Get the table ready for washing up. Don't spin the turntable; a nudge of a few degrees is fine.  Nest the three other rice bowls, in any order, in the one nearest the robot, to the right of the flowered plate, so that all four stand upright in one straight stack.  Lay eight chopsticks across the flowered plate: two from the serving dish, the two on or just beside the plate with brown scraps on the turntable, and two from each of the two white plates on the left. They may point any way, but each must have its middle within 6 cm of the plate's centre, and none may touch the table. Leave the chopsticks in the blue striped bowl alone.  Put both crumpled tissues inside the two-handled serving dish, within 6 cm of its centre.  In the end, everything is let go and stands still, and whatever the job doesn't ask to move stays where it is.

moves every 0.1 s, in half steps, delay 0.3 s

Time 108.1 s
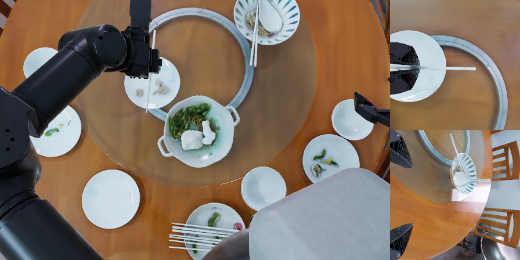C578 R605698321468558575592501539092e608688202 L468724342502596528600500493005e430623264

L512498498500506498497e502498502
L546500488501520496497e507494505
L591500472501536492497e513488510
L635502446501554490497e518484515
L658502413500568488497e520478517
L669504372494580485497e524474517
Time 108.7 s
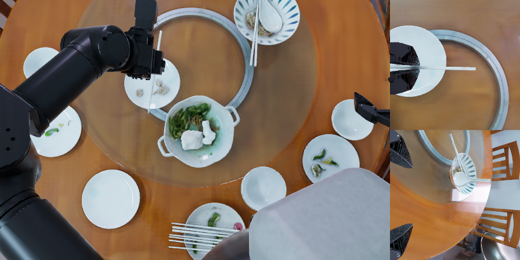C578 R605698321468558575592501539092e608688202 L474723341506596528599498484005e431622265

L658504334490586484497e526472518
L633502300484590488497e528470518
L598500273479590491497e528468518
L557496266475588492497e528468516
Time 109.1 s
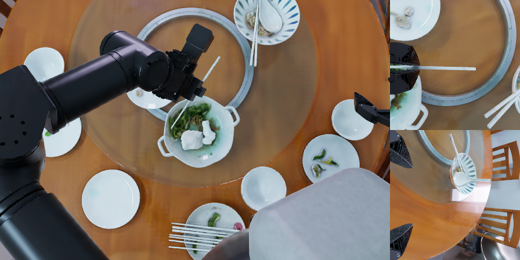C578 R605698321468558575592501539092e608688202 L506724321528594518578488439005e435618268

L518492268472582496497e527468512
L486486294474570500497e523472509
L470484326476558501497e519476509
L465486372482544501497e515482506
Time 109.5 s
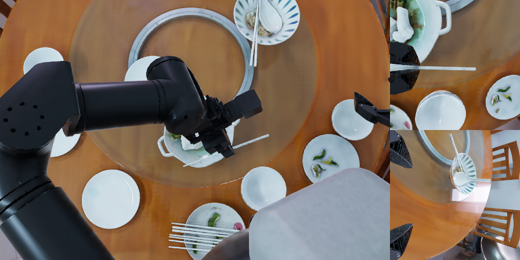C578 R605698321468558575592501539092e608688202 L523723277536592482526471408005e440612271

L474490424488526502497e510488503
L488494468496510501497e506496503
L497498494
hold
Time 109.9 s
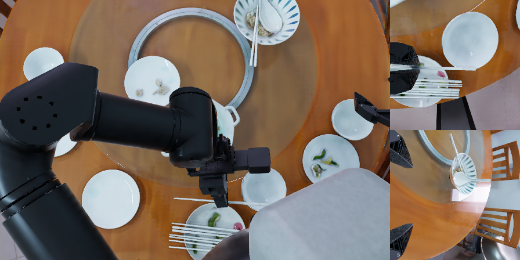C578 R605698321468558575592501539092e608688202 L518720246524587457492457410005e444607272

hold
hold
L499512494
L498522488
